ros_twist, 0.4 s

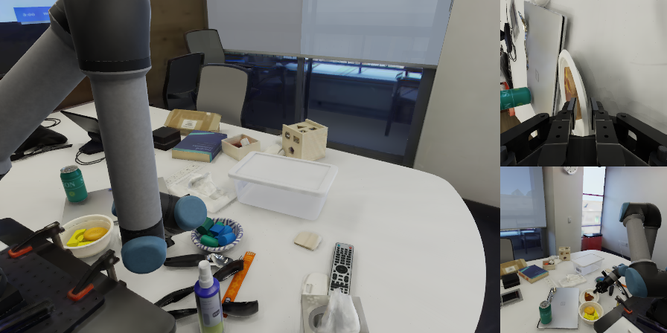R 440 25 45, 22 77 -60, -17 -58 -80, 17. Camera -69 -619 641, 76 46 -46, 51 -86 -2

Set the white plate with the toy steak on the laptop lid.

twist: {linear: {x: -0.001, y: -0.002, z: 0.002}, angular: {x: 0.08, y: -0.02, z: 0.00}}
gripper: {position: 0.010}
